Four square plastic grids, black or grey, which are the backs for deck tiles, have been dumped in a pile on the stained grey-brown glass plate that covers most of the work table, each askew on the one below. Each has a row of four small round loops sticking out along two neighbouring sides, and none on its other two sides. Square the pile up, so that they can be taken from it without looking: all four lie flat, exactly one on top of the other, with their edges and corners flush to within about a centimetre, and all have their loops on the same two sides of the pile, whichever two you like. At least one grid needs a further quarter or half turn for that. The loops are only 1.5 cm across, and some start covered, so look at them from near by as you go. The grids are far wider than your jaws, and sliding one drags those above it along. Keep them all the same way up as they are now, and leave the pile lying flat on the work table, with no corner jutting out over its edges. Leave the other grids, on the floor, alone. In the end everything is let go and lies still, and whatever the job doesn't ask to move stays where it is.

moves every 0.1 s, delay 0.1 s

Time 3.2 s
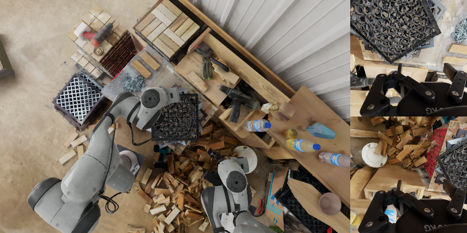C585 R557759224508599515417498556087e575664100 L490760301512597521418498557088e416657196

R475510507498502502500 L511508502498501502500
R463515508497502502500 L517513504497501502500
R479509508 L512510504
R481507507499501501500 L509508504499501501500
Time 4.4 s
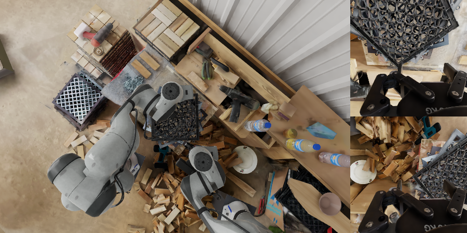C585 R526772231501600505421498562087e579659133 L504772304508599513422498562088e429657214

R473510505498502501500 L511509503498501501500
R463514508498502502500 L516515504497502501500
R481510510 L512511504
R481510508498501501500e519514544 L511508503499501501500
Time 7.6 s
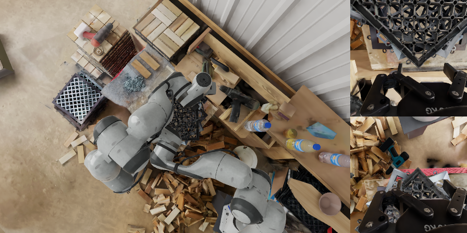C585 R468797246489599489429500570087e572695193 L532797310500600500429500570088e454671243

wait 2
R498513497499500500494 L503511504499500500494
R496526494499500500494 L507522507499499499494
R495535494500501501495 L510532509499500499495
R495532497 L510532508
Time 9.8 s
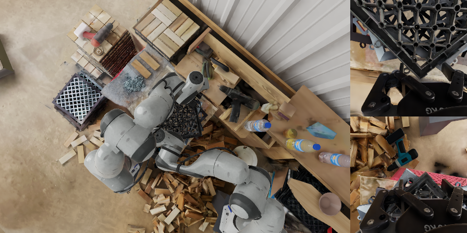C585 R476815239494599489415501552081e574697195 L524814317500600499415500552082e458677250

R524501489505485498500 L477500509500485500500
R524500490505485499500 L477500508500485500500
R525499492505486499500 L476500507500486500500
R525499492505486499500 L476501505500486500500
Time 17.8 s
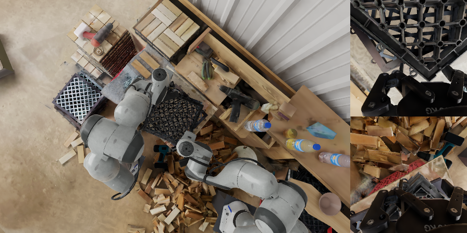C585 R511818234500600499404500471082e591680185 L484817322500600500404500471082e447671247

R474501498501515500500 L524500505500515500500
R475501499501515500500 L524500504499515500500
R474502501500514500500 L524500503499514500500
R474502502500514499500 L524500501499514500500
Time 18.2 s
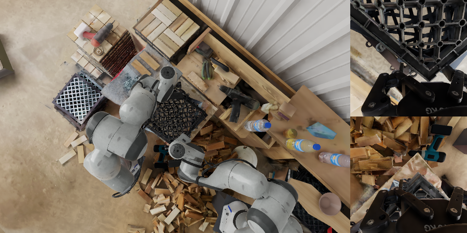C585 R501818232499600500400499493082e584682186 L494817325501600500400501493082e450673250

R475501504500515499500e479508501 L525500500500514500500
R473501505500515500500 L525500498500514501500
R474500506499514500500 L524499497500515501500
R476501507498514500500 L524499496500515500500
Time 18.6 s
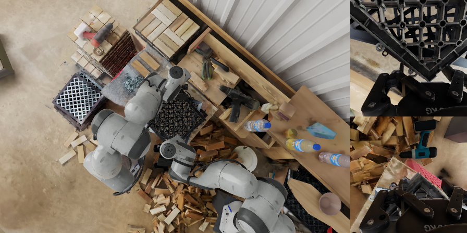C585 R491818232499600499401499515082e577685187 L504817324500600500401500515082e453676251

R479501508497513500500 L520499496500512500500
R481501506497511500500 L516500495499510500500
R487501506497507500500 L511499497499507501500
R490501505498505500500 L508499498500505500500
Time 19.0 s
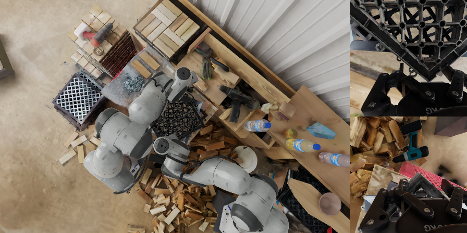C585 R483818234498600495405500532082e573689189 L512817323500600499405501532082e455677252

R495501501499503500500 L505499501
R496501497 L504500504
R497501495 L502500506
R498500495 L501499506
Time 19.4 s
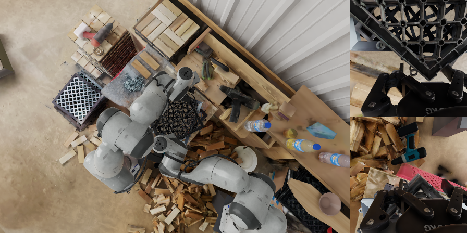C585 R481818234498600493406500535082e572691189 L514817323501600500406501535082e455678252

R500486498 L500484503
R500472500 L499470501
R507472499501496499500 L492470501499497501500
R514483495502492498500 L486481502499493501500
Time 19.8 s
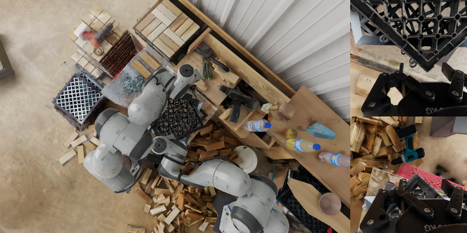C585 R480811234498600494406500534082e573687187 L514810325500600500406500534082e454676251

R523499492504488499500 L477497505500487500500
R528501494505484500500 L472499506500483500500
R532501495503482500500 L468498504500482500500
R532500496501483500500e515484488 L469497503500483500500
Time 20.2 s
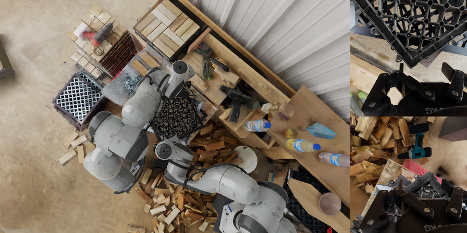C585 R490808231500600499401500515082e578681183 L505808327500600499401500515082e451673249

R530500499500483500500e514487490 L470499499501483500500
R530499499500483501500 L469499497501482500500
R530500502500483501500 L469498495500482500500
R531500505500482501500 L470498494500483500500
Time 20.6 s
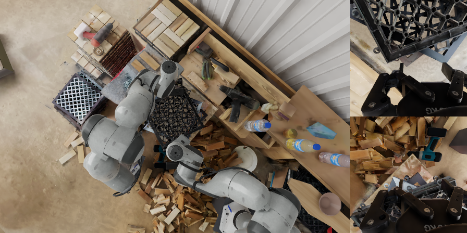C585 R502808231500600500401500490082e584675179 L492808327500600499401500489082e447670247

R529500507500482500500 L471498492500483500500
R528499508500483500500 L470499490501482500500
R528499510500483500500 L471498488500482500500
R528500512501482500500 L471498487500483500500
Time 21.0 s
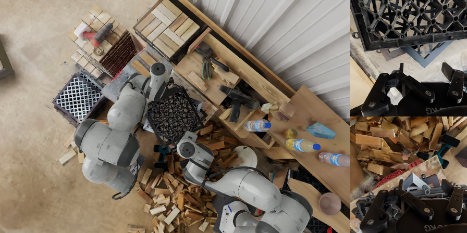C585 R515808234500600499407500464082e591673177 L480808324500600499407500463082e443667243

R527500514501482500500 L474498484500483500500
R525500515500483500500 L474499483501483500500
R524500518500483500500 L475499480501483500500
R523500519500482500500 L476498480500482500500
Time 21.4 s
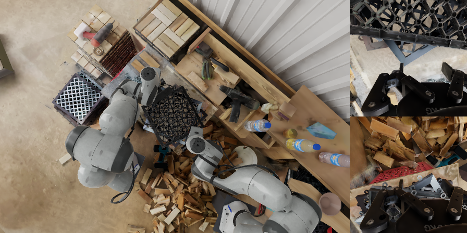C585 R526808240500600500419500441082e597673177 L469808318501600499419500441082e438664238

R521501521500482500500 L477498478500482501500
R520500522499483500500 L479498477500483501500
R518500525499483500500 L481499475501483501500
R515500524500484500500e507507508 L483499476501484500500
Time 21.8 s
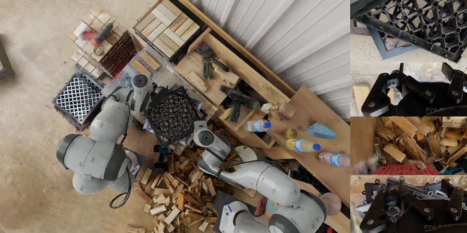C585 R535808248500600500437500422082e603675179 L460808310500600499438499422082e433661233

R509501516500490500500e502504505 L489498484501490500500
R506501511500492500500 L492498487500492500500
R504500512500491500500 L493499488500492500500
R507500515500492500500 L492499486500492501500
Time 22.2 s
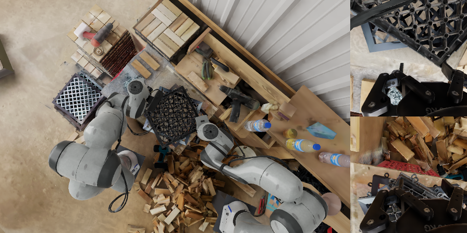C585 R539808254499600500451500413082e605677181 L456808303501600499451500413082e429659228

R506502512500494500500 L494498488500493500500
R504501508500495499500 L495498492500495500500
R503500508500495499500 L496499493500496500500
R503500509500495500500 L496499493500496500500
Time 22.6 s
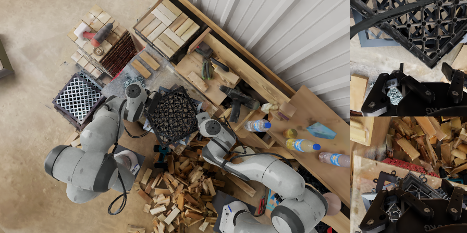C585 R542808259500600500459500409082e607678183 L453807299501600499459499409082e427658225

R502501508500496500500 L497499492500496501500
R503502507499496500500 L496499492501496501500
R501501506 L497499494
R500501504 L499499497
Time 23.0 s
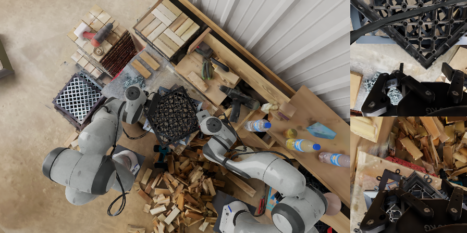C585 R543808261499600500464499407082e608680184 L452807297500600499464499407082e426658223

hold
hold
hold
hold
hold
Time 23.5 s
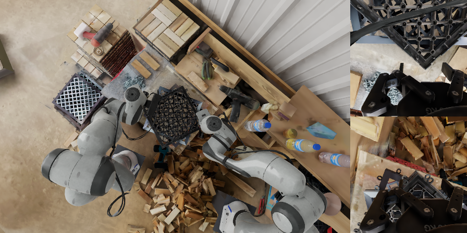C585 R543809262499600499464499407082e608680185 L452807296500600500464500407082e425657222

R501500503501498499500 L497500495500497500500
R501500506501496500500 L496500491500495500500
R500508504500497500500 L497506492
R500515502 L499513497
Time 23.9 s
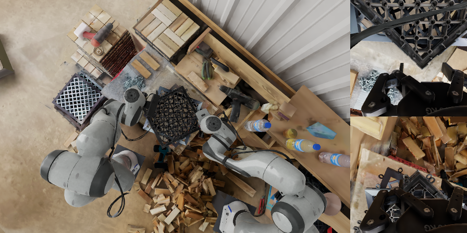C585 R543809263500600500467500405082e608681185 L451808294500600500468500405082e425657222

R500519500 L500519501
R499517502 L501520501
R500514501 L502514501
R500513501 L502512501
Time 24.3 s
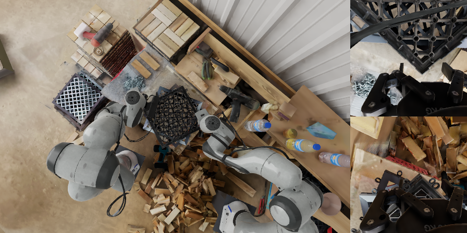C585 R543816263500600499468499405082e608684189 L451814294500600500469500405082e429659227

R500507501 L501507501
R500503502 L501504501
R497500502 L503501500
R494500502 L506500499
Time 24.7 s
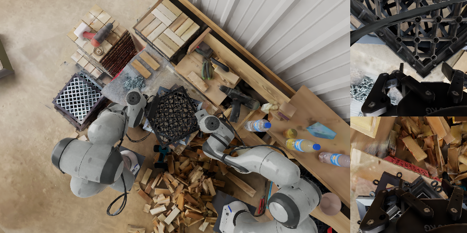C585 R543818263500600499468499405082e608686190 L451817294500600500469500405082e431660230

R493501503 L508500498
R494501503 L507500498
R497501499500502500500 L504500503500502499500
R498500494500504500500 L502500507500504500500
